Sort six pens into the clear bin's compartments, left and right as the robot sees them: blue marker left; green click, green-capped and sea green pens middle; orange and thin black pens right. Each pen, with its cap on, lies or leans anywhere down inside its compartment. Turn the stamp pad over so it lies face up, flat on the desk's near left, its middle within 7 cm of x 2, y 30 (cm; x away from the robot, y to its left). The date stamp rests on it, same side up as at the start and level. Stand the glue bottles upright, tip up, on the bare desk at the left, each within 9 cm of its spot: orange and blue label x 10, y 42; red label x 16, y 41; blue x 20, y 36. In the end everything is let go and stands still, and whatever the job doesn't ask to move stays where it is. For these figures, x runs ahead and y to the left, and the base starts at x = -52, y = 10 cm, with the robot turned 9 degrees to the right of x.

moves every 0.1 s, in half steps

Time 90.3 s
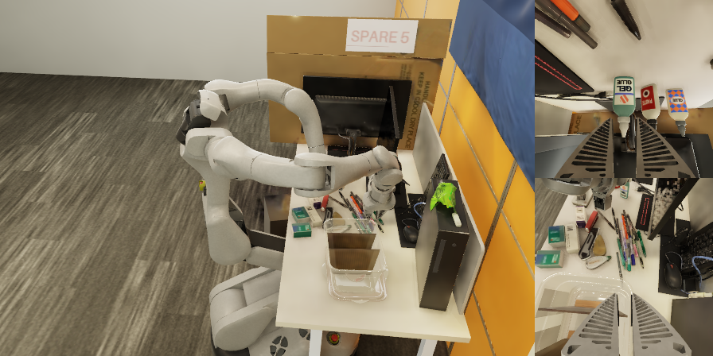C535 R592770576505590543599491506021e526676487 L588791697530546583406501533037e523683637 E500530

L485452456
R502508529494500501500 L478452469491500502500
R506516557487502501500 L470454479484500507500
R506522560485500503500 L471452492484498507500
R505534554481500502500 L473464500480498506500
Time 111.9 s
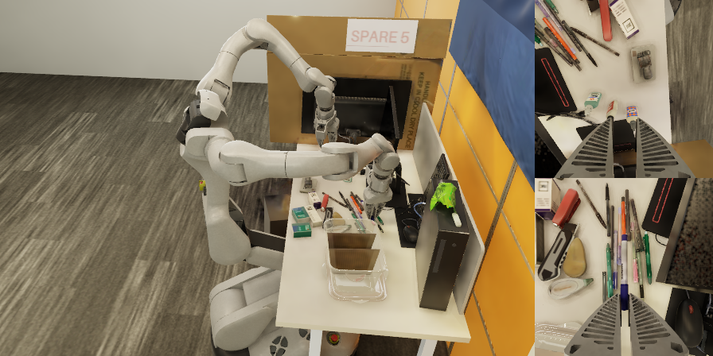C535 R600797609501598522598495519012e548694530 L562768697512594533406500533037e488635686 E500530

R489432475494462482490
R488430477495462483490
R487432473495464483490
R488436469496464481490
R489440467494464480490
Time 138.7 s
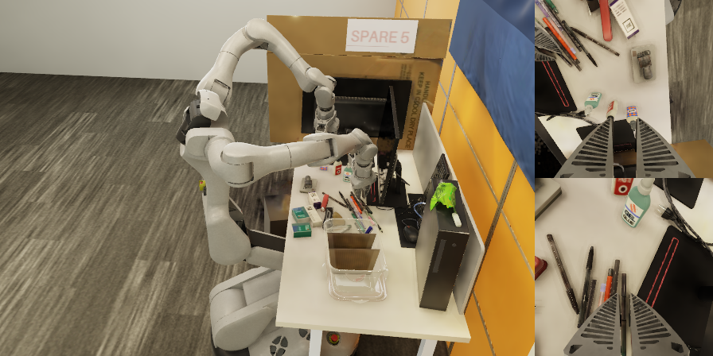C535 R599809658511594532592478532014e540706567 L562768697512594533406500533037e488635686 E500530

R503514503496502499500
R499510504
R497510505
R502510502
R501512504
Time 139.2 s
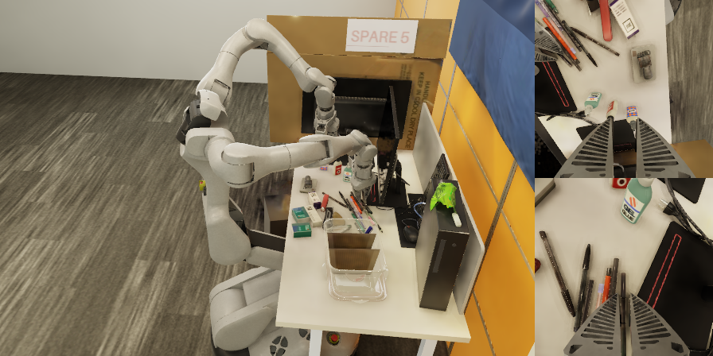C535 R600811658512594531592478532014e537710570 L562768697512594533406500533037e488635686 E500530

R499508504
R498504502
hold
hold
R498500500500500500494
R498500500500500500494
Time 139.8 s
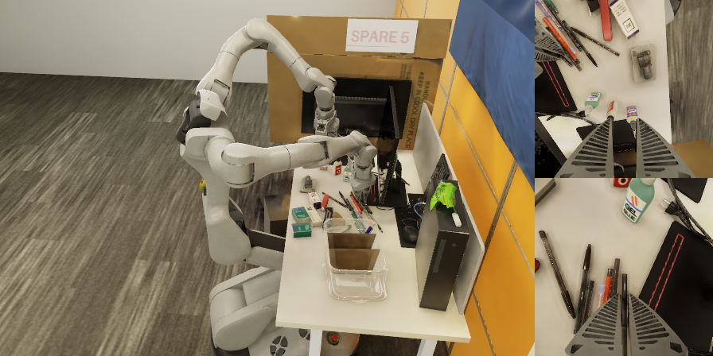C535 R599812658511595530592479532009e537711571 L562768697512594533406500533037e488635686 E500530

R502500500502500500492
R504498501502500500493
R502498500502500500494
R502498498500500500495
hold
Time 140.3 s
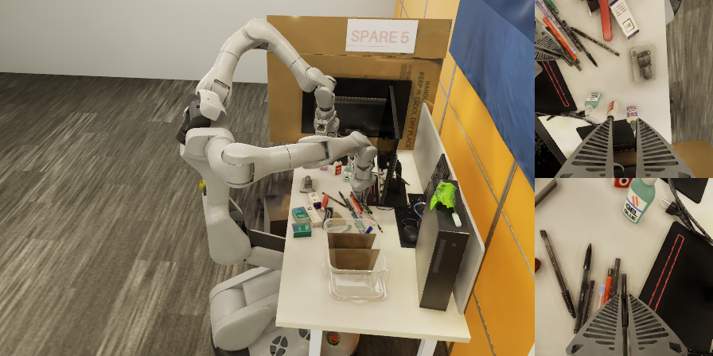C535 R599812658511594531592479532007e537710570 L562768697512594533406500533037e488635686 E500530

R500474498
R499452496
R500424490
R497414487
R504440491
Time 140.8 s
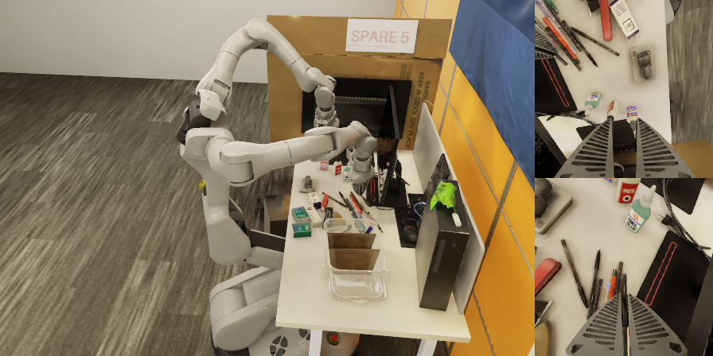C535 R597801656510595530592479533007e542699564 L562768697512594533406500533037e488635686 E500530

R509472496
R504490501
R502492502
R504492503
R504492503
R502494502
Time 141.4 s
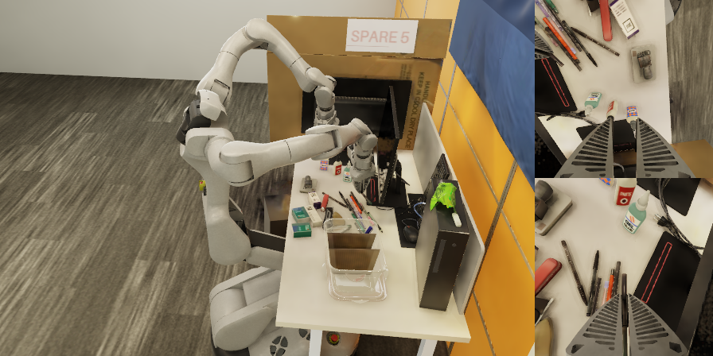C535 R597799656511595531592479533007e543697563 L562768697512594533406500533037e488635686 E500530

R502496500
hold
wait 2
R488466471504494503493
R477432442507486506493
R485412425509482506493
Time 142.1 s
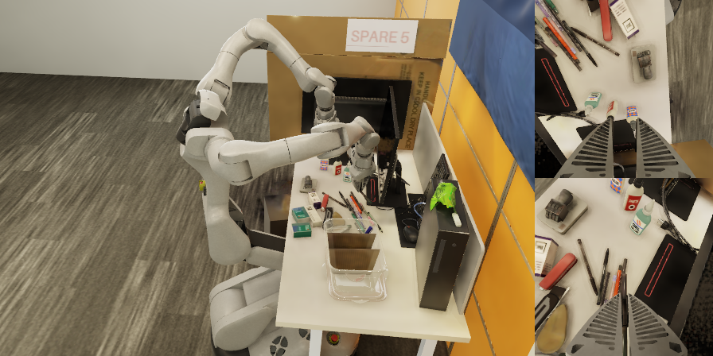C535 R594790649506594534591480538007e546689552 L562768697512594533406500533037e488635686 E500530

R483412425509482506493
R482424412505478505493
R481432408503476503493
R481452416500476500493e492476414
R483468425498478498493e490488430
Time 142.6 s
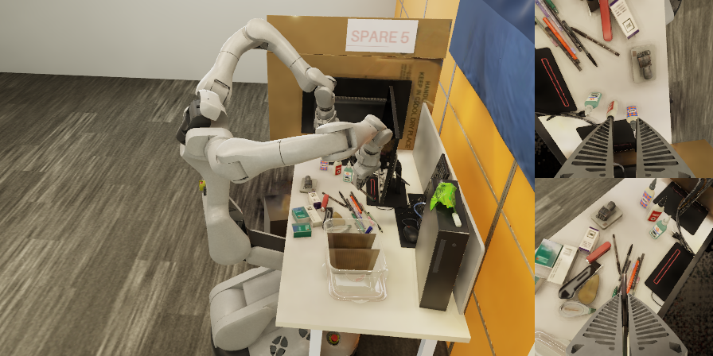C535 R588774629496593537582482554007e547677528 L562768697512594533406500533037e488635686 E500530

R480478430498478500493
R489488455498486500493
R489494455497486497493
R483498435495478497493
R481496426495476497493
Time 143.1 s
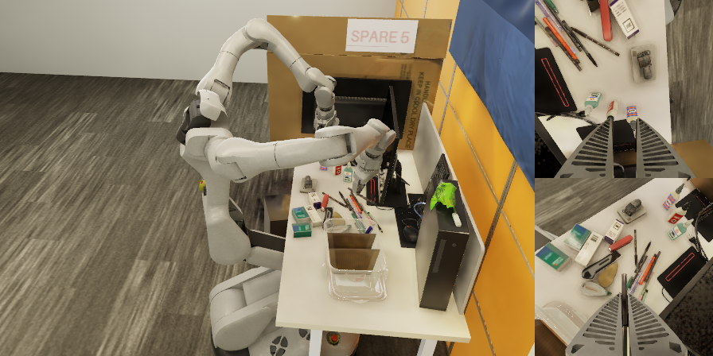C535 R584772614492594533572483567007e544674517 L562768697512594533406500533037e488635686 E500530

R488498452497484497493
R488498452497484497493
R481500435493478496493
R479498426493476496493
R487498454497484497493
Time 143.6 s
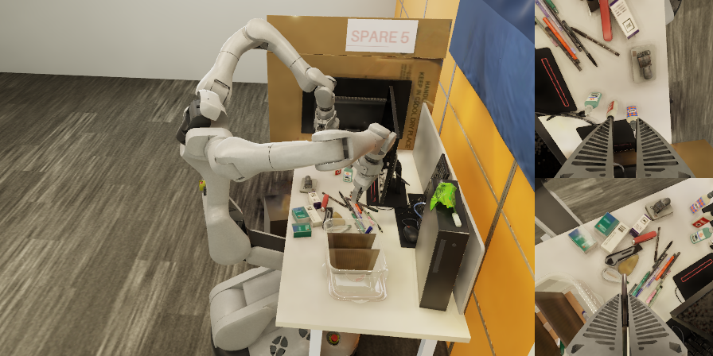C535 R580771601490596528560483579007e540672509 L562768697512594533406500533037e488635686 E500530

R488498452497484497493
R482500433493478496493
R479500424493474496493
R487500454496484499493
R486500452496484499493
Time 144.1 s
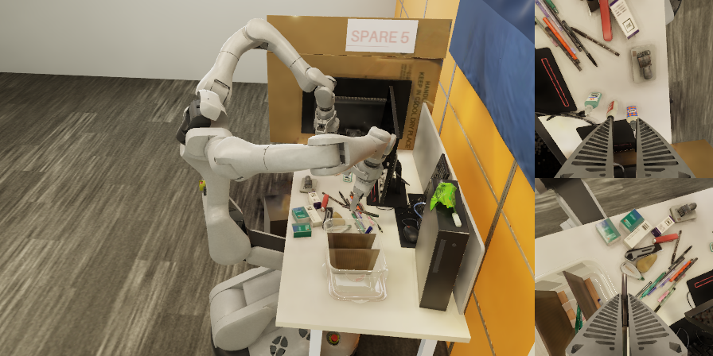C535 R577770588488597522546485588007e536671502 L562768697512594533406500533037e488635686 E500530

R482500433495478497493
R477498424493476496493e473484466
R486498452497484497493e483478484
R491494455497484495493
R485496437495478495493
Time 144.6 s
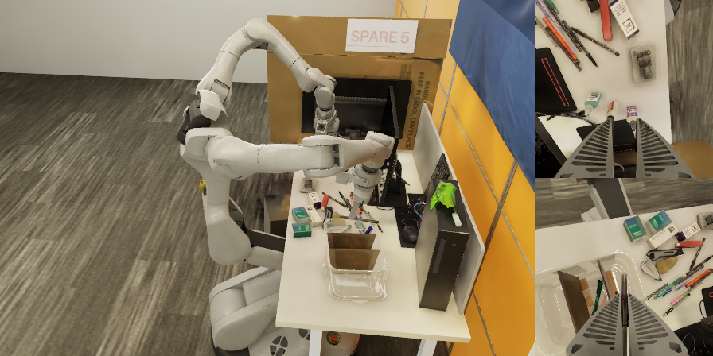C535 R573769574488598516530488595007e531669495 L562768697512594533406500533037e488635686 E500530

R479498426493474496493
R486500452494484499493e484484488
R486500452496484499493e482480488
R484494439495478497493
R483494427493476494493
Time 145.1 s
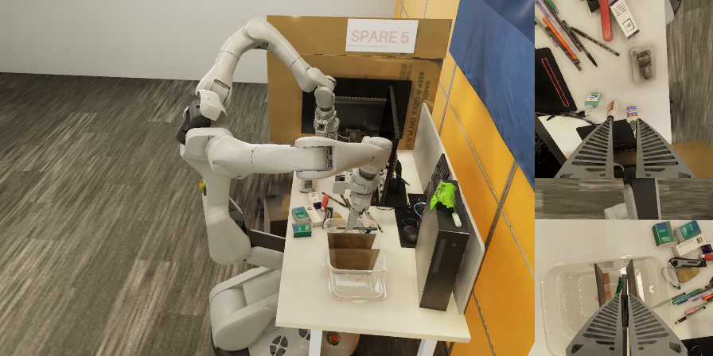C535 R569769559489599510513492599007e526667490 L562768697512594533406500533037e488635686 E500530

R486498452497484497493
R488506452495486495493e477484483
R486516432491482492493e466484476
R487508434492480488493
R493528447492492480493
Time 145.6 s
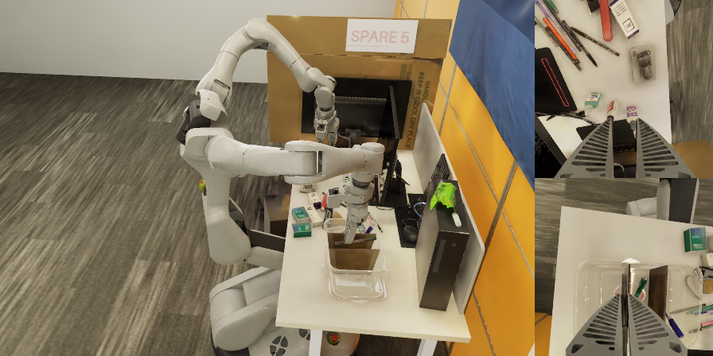C535 R566772544496600502499498600007e518667483 L562768697512594533406500533037e488635686 E500530

R497550456493502474493
R499538475496506479493
R505540487497510477493
R510558482494514470493
R507566485494518468493
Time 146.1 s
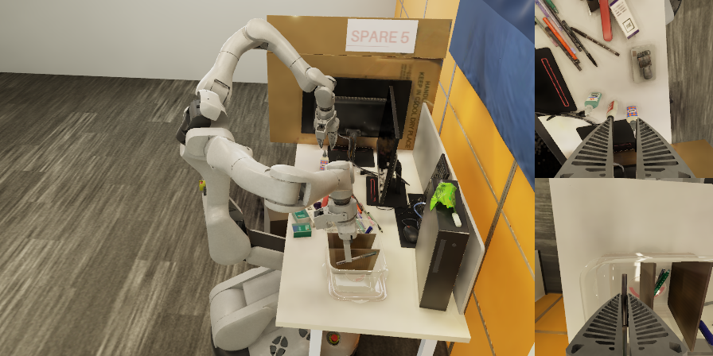C535 R567785537520598495507504600007e507678473 L562768697512594533406500533037e488635686 E500530

R506560489496516469493
R499540494498510481494e491506494
R495536497498508489494e508496502
R505536487495506487494
R490544488496506489494
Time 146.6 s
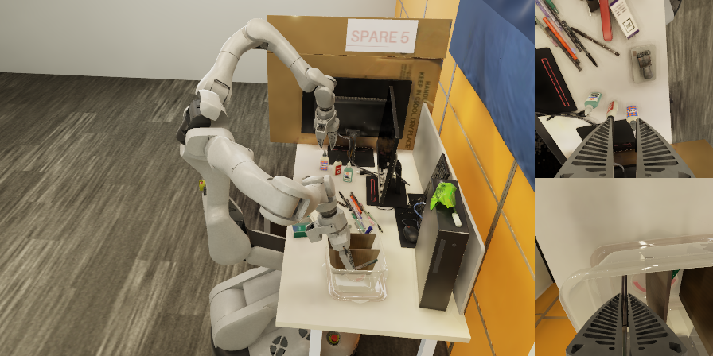C535 R570794535538592491516504599007e504684471 L562768697512594533406500533037e488635686 E500530

R488540489497506493494
R485530493498506498494e519492508
R491522494e527478510
R493522494
R493522494
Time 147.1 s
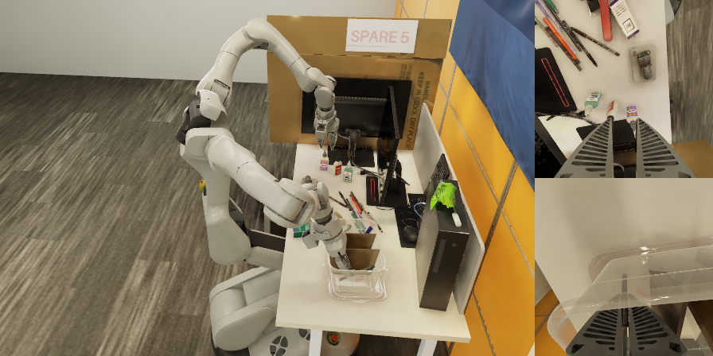C535 R569800535539591489519504598007e505686472 L562768697512594533406500533037e488635686 E500530

R499518496e519492508
R501516496e519490508
R497518493
R495516495
R497510495
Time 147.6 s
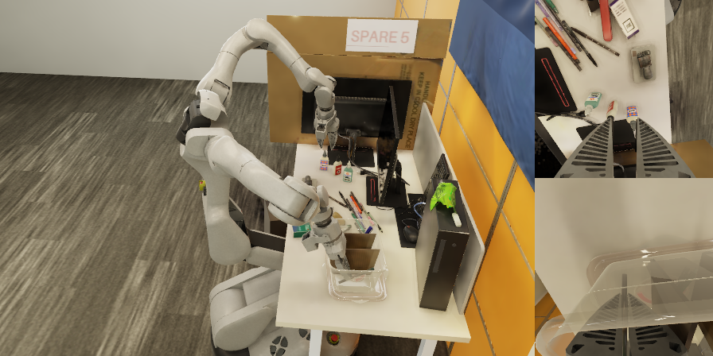C535 R569803535539591489519504598007e508685473 L562768697512594533406500533037e488635686 E500530

R499506496
R501504496
R501504496
R501502496
hold
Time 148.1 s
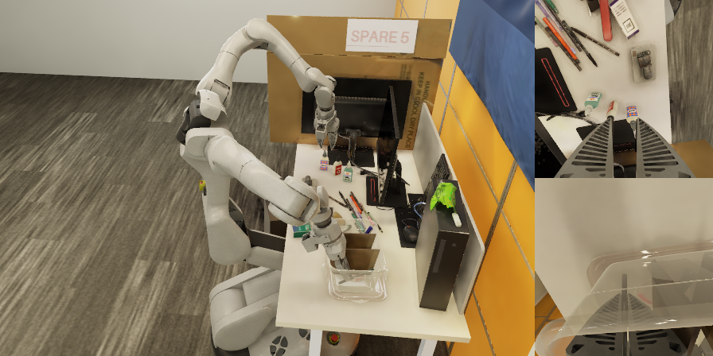C535 R569803534539591489519504598007e508685473 L562768697512594533406500533037e488635686 E500530

hold
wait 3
R498502500498500500514
R498502500498500500505
hold
hold
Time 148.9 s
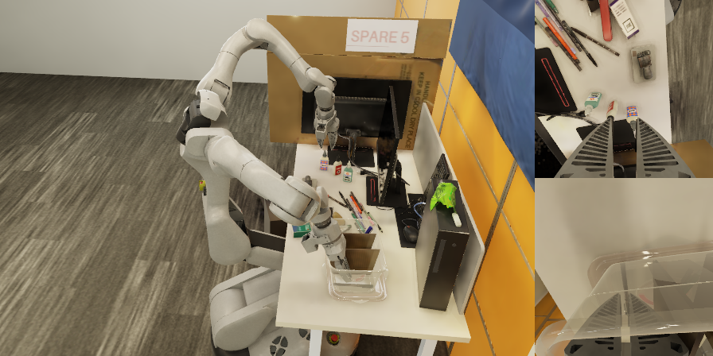C535 R569804534540591488519505598012e509685473 L562768697512594533406500533037e488635686 E500530

hold
hold
hold
R513456497501506506500
R526412491499512514500
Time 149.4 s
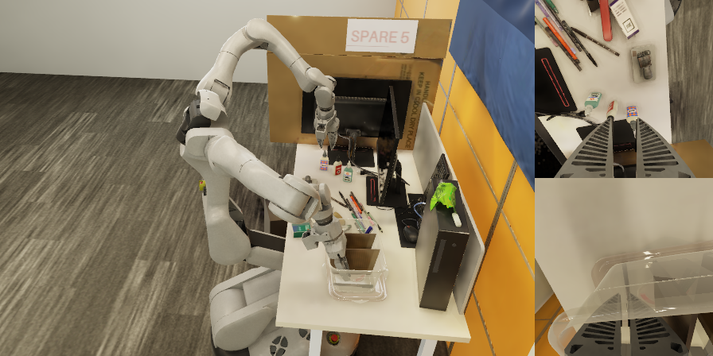C535 R568799533535593486522506597012e509682474 L562768697512594533406500533037e488635686 E500530

R549384498499514514500
R547388500499514514500
R536422522499518512500
R529452547502522509500e569430562
R515478546502522511500e562436566
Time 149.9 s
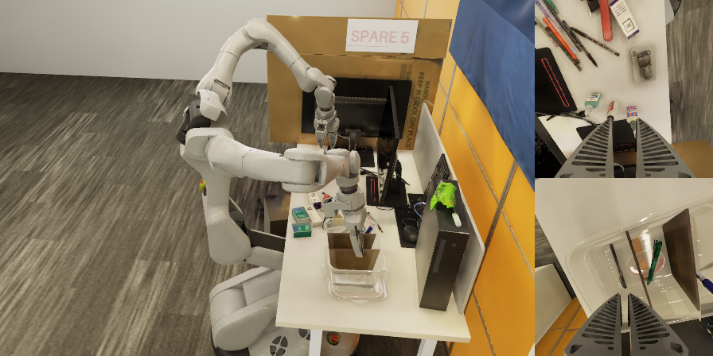C535 R577778540521596484538507592012e519669483 L562768697512594533406500533037e488635686 E500530

R521484554501520504500
R515496563504522503500
R509506565503524505500
R504508538501514504500e532472554
R504508538501514504500e527470555
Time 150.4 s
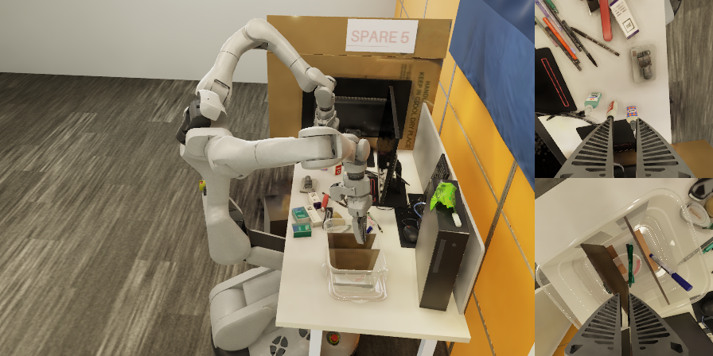C535 R580777554514598483553507585012e531663498 L562768697512594533406500533037e488635686 E500530

R516496559504520501500
R520498572506524501500
R506506538502514502500
R504506538501514504500e518492549
R506502559505522505500e524492562
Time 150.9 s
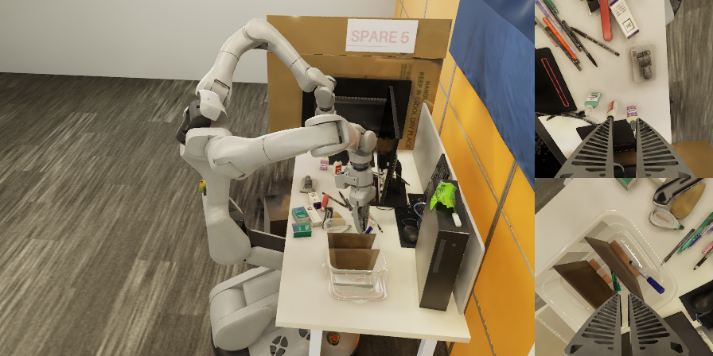C535 R582776568509598485566505575012e538661511 L562768697512594533406500533037e488635686 E500530

R519496574506522501500
R509502543502514500500
R506504540502514502500
R508502561505522505500
R512502570505524505500
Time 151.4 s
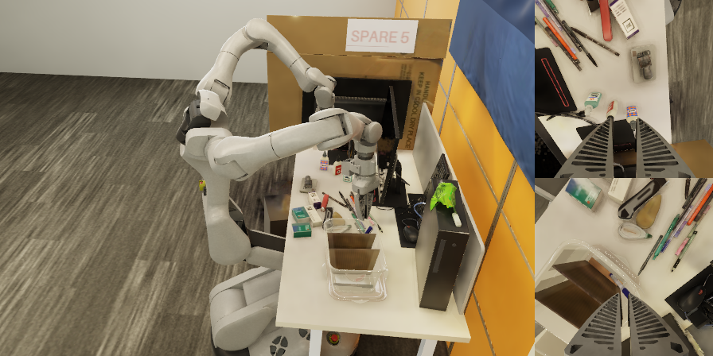C535 R586775583506599488578503563012e543664524 L562768697512594533406500533037e488635686 E500530

R506506540502514502500e508500549
R505510542503516505500e506504548
R518508561505522503500
R515512565507522506500
R514534552509524508500
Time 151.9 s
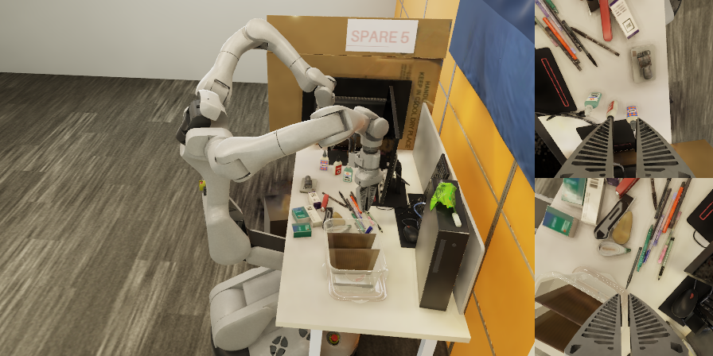C535 R589777597500600492587504549012e546670537 L562768697512594533406500533037e488635686 E500530

R519550547510526510500
R514550538508522510500
R511556527508518510500
R514566519510518510500e504558519
R513568515512516513500
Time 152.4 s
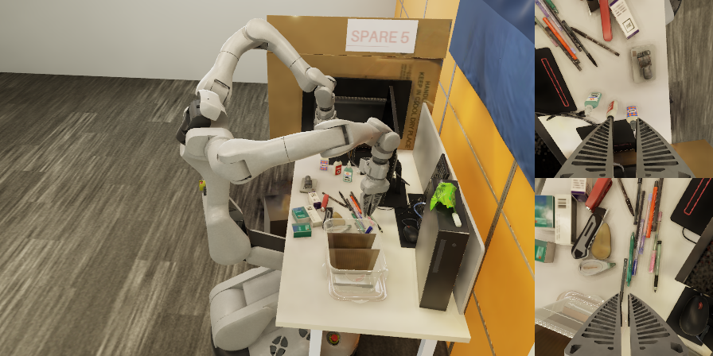C535 R594791604491600501594508532012e548684544 L562768697512594533406500533037e488635686 E500530

R512546509507510508500
R501540506505506505500
R496538509505504503500
R498536510
R501530506503502503500
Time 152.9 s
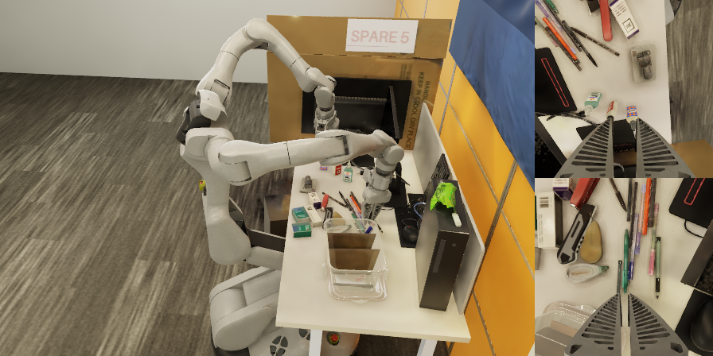C535 R596800605489599504596510528012e548692546 L562768697512594533406500533037e488635686 E500530

R500524508
R499518506
R499514506502502502500
R501514506
R499514506e498502508
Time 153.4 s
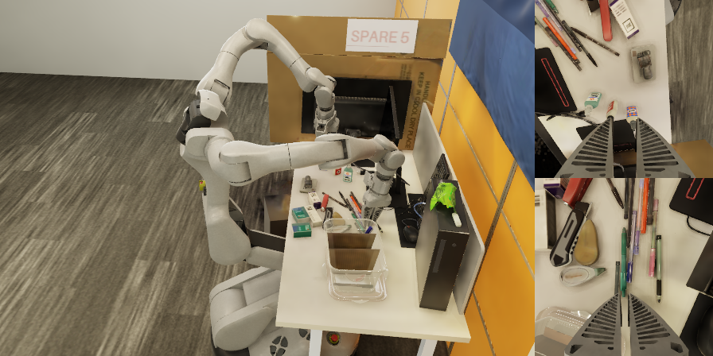C535 R595805605487599505596511526012e547696547 L562768697512594533406500533037e488635686 E500530

R499514506e499500506
R507506506502500498500
R505502505
hold
hold
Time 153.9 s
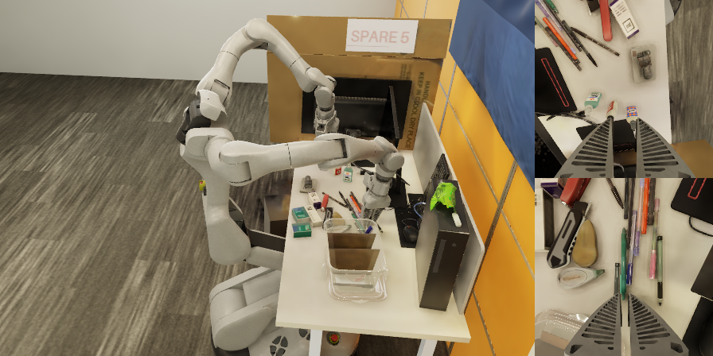C535 R596806606487599506596511526012e547696548 L562768697512594533406500533037e488635686 E500530

hold
hold
hold
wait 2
R500510500500500500506
R498518502502500502506
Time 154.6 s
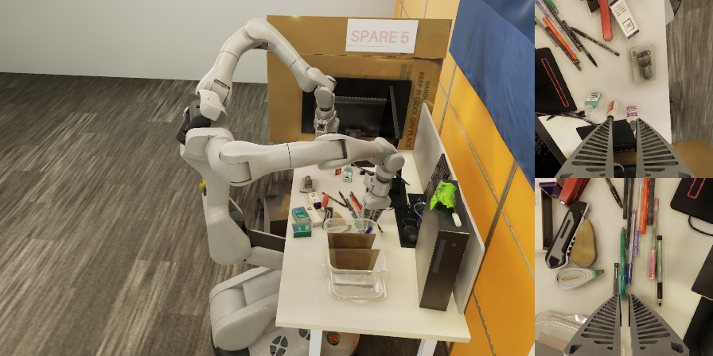C535 R596807606487599507596511526015e547697548 L562768697512594533406500533037e488635686 E500530

R496520501
R496518501
R496514501
R496510501
R498510500
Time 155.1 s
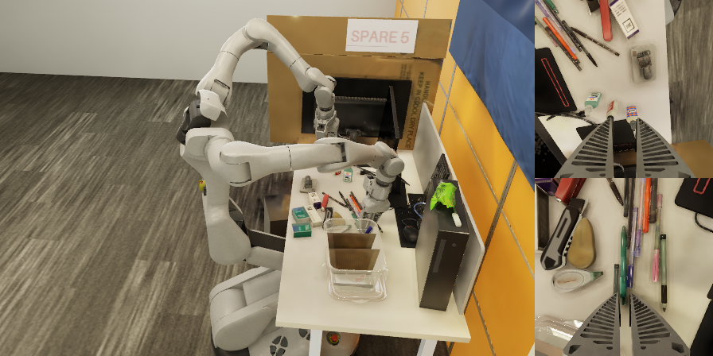C535 R595811606486599507596512526016e547700548 L562768697512594533406500533037e488635686 E500530

R500512500
R500512500
R500508500
hold
hold
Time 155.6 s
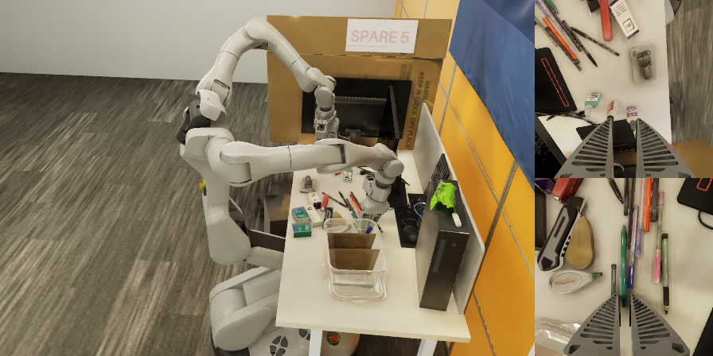C535 R595812607486599508596512526016e547701549 L562768697512594533406500533037e488635686 E500530

hold
R502502498498498498493
R502502498498498498493
R498500498498500500491
R497500497498500502492
R497500497500500502493
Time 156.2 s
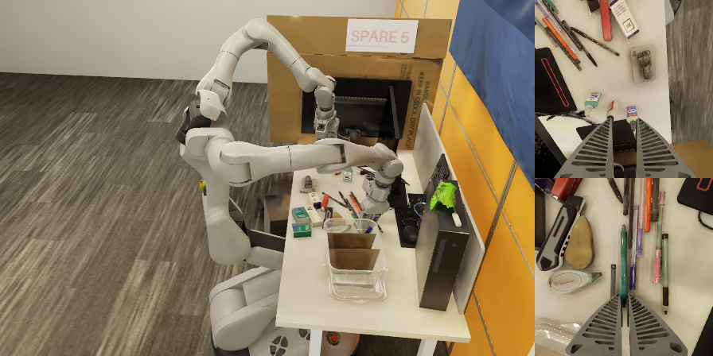C535 R595813607486599507596512526009e547701549 L562768697512594533406500533037e488635686 E500530

R500500498500500500495
R500500500500500500495
R500476500
R500452498
R503426495
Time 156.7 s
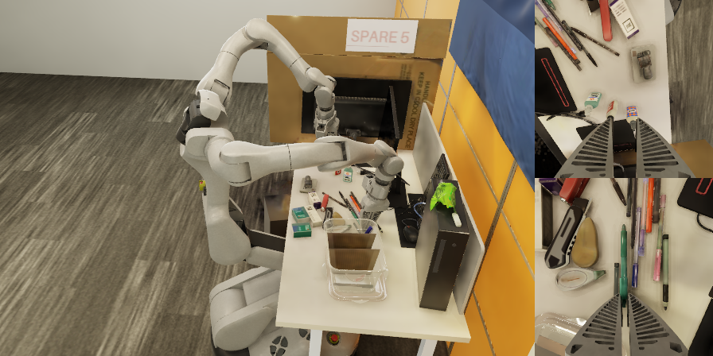C535 R594808605486599506596512527009e547698547 L562768697512594533406500533037e488635686 E500530

R499414494
R500442498
R503474505
R501490506
R501492506
R501492506
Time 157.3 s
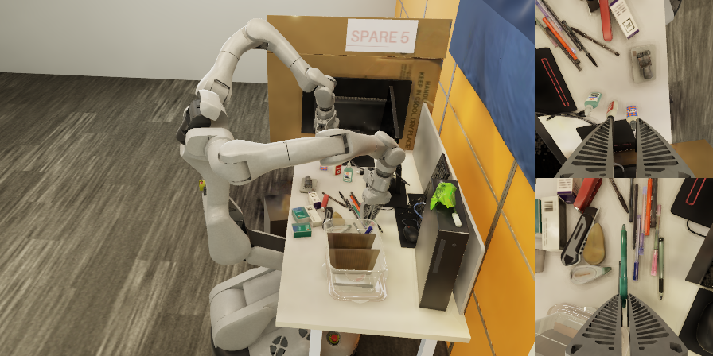C535 R594800604486599507596512527009e548691544 L562768697512594533406500533037e488635686 E500530

R501492506
R501494504
R502496502
hold
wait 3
R496458489497488493492
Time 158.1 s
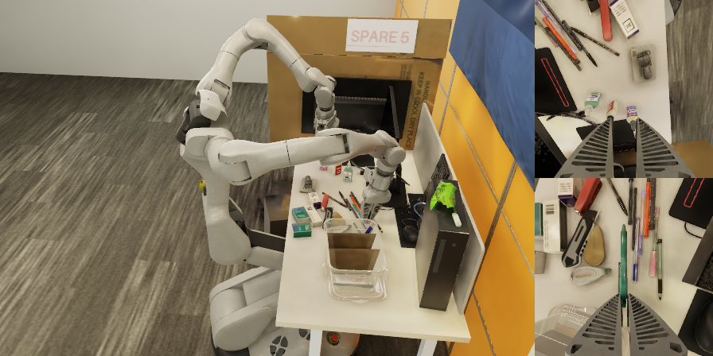C535 R593797605486599507595512528009e548688544 L562768697512594533406500533037e488635686 E500530

R490414478494474489492
R498394463493470484492
R498394461493468484492
R496410444491468484492
R492422431489468485492
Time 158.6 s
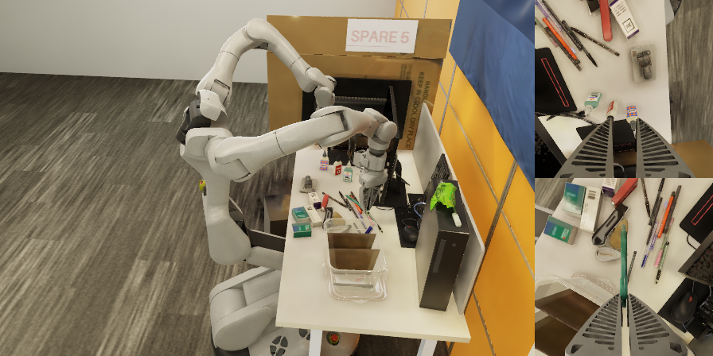C535 R590776597496600499587504549009e545667534 L562768697512594533406500533037e488635686 E500530

R493444429488470487492
R490462430488474489492
R490476439488480491492
R490480439488480491492
R490486430487478493492
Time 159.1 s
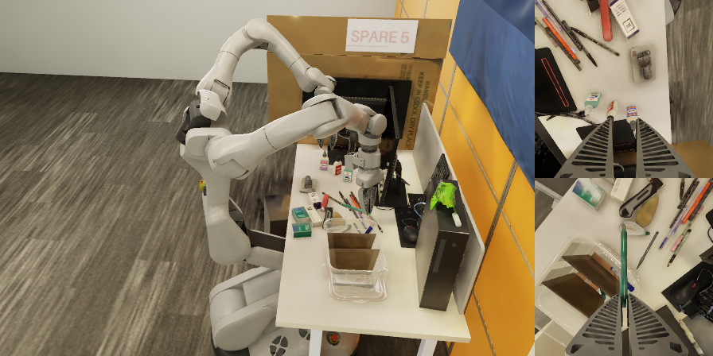C535 R587767578507599486574504567009e538653524 L562768697512594533406500533037e488635686 E500530

R490486432489478494492
R490486432487480493492e465452474
R488486430488480491492e462450478
R491484437488478491492
R489488434488476491492
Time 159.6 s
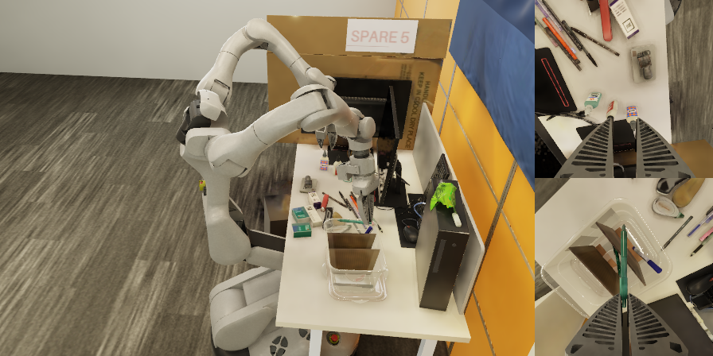C535 R585764560517596477562508578009e530643517 L562768697512594533406500533037e488635686 E500530

R488494430486476489492
R489496447490480492492
R498520469493480486492
R504546480494476478492
R504562499496478479492
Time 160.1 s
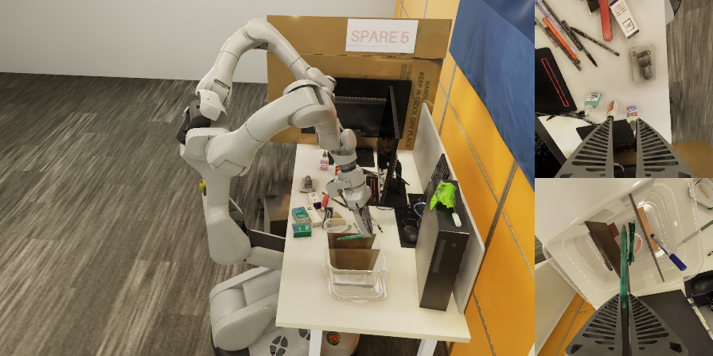C535 R585768551535590475547506588009e526639513 L562768697512594533406500533037e488635686 E500530

R509564516500482480492
R505560515501488486492
R498556508500490490492
R500550510500492492492
R497544505499494494492e532540513
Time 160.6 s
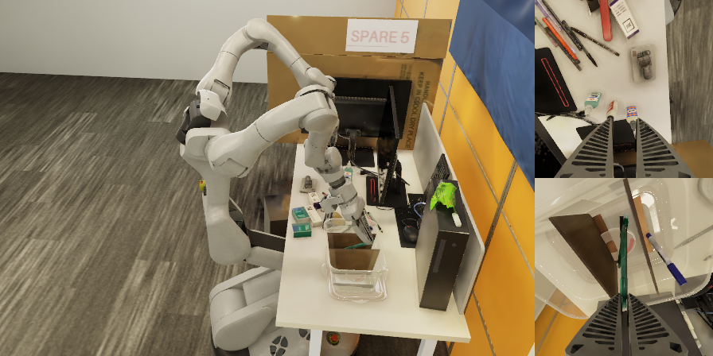C535 R588780555549585479539500592009e532645519 L562768697512594533406500533037e488635686 E500530

R498536510499492494492e527538508
R496530509500494498492
R494526507
R497522505
R499520504
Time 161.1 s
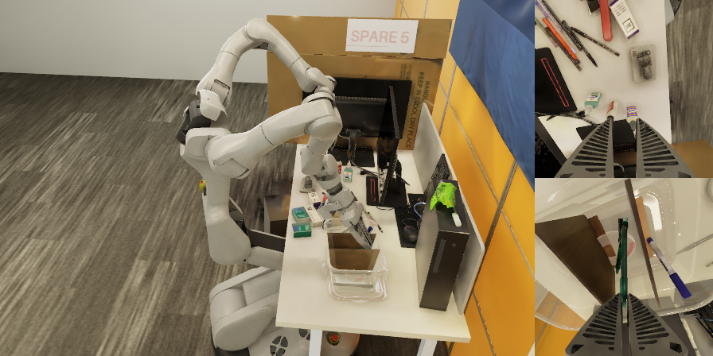C535 R587786555551584480537499593009e536651521 L562768697512594533406500533037e488635686 E500530

R499518504
R499518504
R499518504
R499514504
R499508504
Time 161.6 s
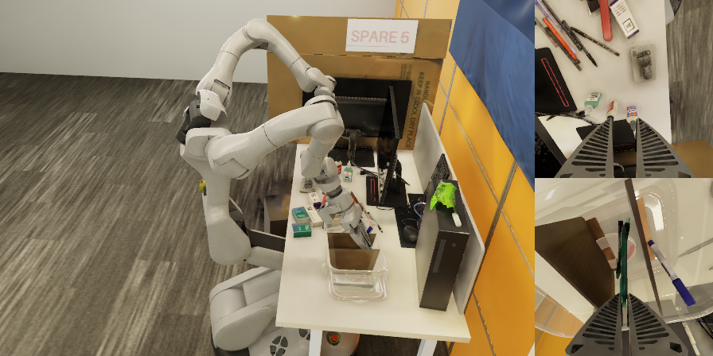C535 R587788556551584480537499593009e538653522 L562768697512594533406500533037e488635686 E500530

R499504504
R499504504
R499504504
R500504502
hold
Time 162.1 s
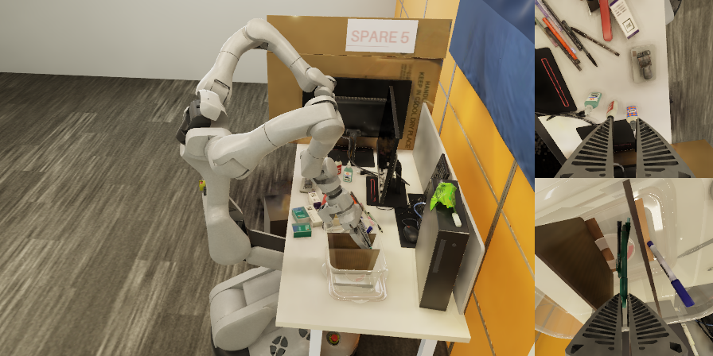C535 R587789556551584481536499593009e538653522 L562768697512594533406500533037e488635686 E500530

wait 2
R500500500500500500514
R500500500500500500508
R500500500500500500506
R500500500
R500500500
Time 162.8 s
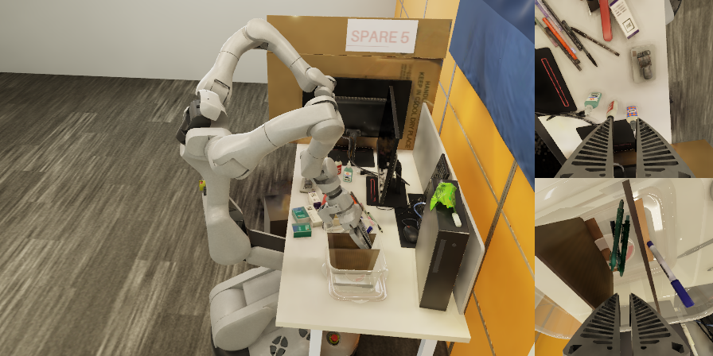C535 R587789556551584481536499593017e538653522 L562768697512594533406500533037e488635686 E500530

R500500500
R492458517506510501500
R487414534514520503500
R495420552518522504500
R500446559515522505500
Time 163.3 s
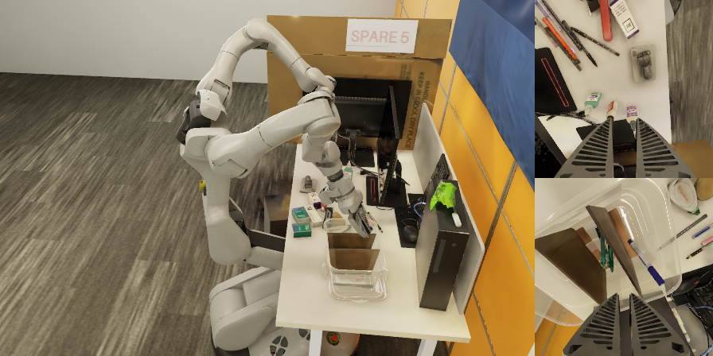C535 R586776564547586482548492588017e535650519 L562768697512594533406500533037e488635686 E500530

R500464557513522505500
R502486560515520507500
R505502562514520509500
R507510565512522511500
R502510539507514508500
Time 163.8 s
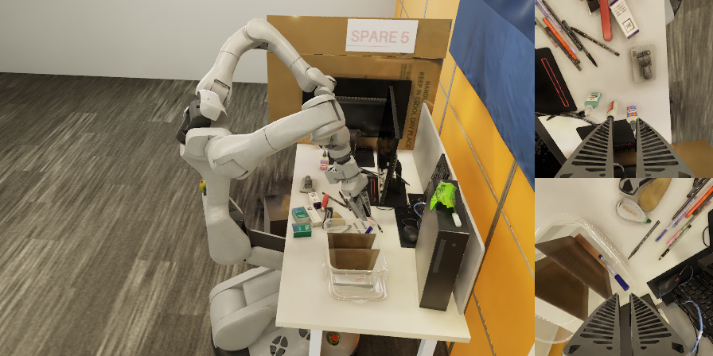C535 R588773581539591486562485577017e539655525 L562768697512594533406500533037e488635686 E500530

R501510541509512506500
R502510560512518509500
R504512568512520509500
R500510541507514508500
R499510543507514508500
